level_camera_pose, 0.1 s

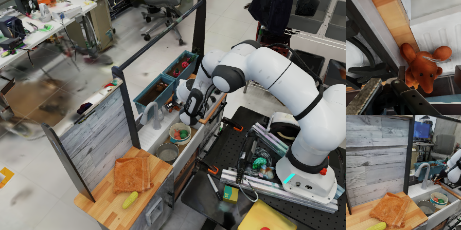R -5 1119 1049, -28 86 43, -80 4 -60, 64. Camera 1267, 0 75 66, 100 0 0
R499780512472586543420504440064

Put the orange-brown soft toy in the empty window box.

R498782514471585543420503440063
